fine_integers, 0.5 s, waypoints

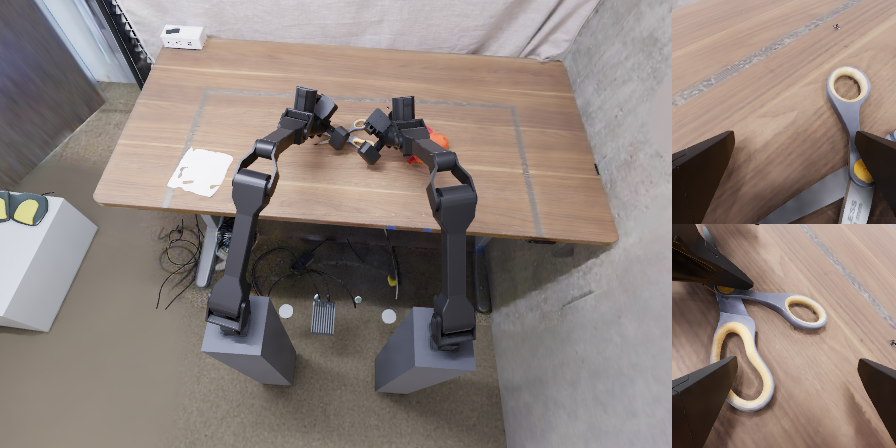R 586 -71 38, 63 40 -66, 73 -61 33, 86. L 630 56 27, 66 -48 -58, -63 -77 -9, 86. Camera -194 10 908, 47 2 -88, 7 -100 2
58642,-7065,3808,-24630,-13727,-12744,8565,62983,5627,2680,24253,-9355,12973,8600

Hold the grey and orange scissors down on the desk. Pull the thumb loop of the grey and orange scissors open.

56708,-8433,8909,-24803,-13711,-12520,8600,60907,7312,7449,24399,-9349,12947,8593
